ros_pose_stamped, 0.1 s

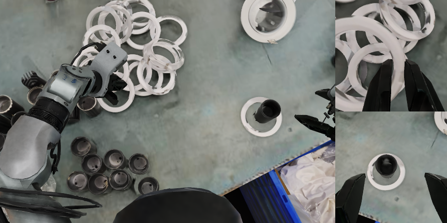R 256 -294 177, 54 45 -71, 63 -78 -2, 66. L 384 101 87, 28 -46 -85, -75 -65 10, 12. Camera 115 16 738, 27 -3 -96, -10 -99 0
right_pose: {position: {x: 0.2558, y: -0.2935, z: 0.1773}, orientation: {x: -0.875, y: -0.304, z: -0.354, w: 0.133}}
right_gripper: {position: 0.0657}
left_pose: {position: {x: 0.3845, y: 0.1012, z: 0.0867}, orientation: {x: 0.879, y: -0.387, z: 0.228, w: 0.159}}
left_gripper: {position: 0.0124}

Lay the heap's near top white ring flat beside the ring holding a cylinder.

right_pose: {position: {x: 0.2560, y: -0.2967, z: 0.1796}, orientation: {x: -0.876, y: -0.303, z: -0.352, w: 0.129}}
right_gripper: {position: 0.0664}
left_pose: {position: {x: 0.3886, y: 0.0986, z: 0.0936}, orientation: {x: 0.877, y: -0.383, z: 0.240, w: 0.163}}
left_gripper: {position: 0.0000}
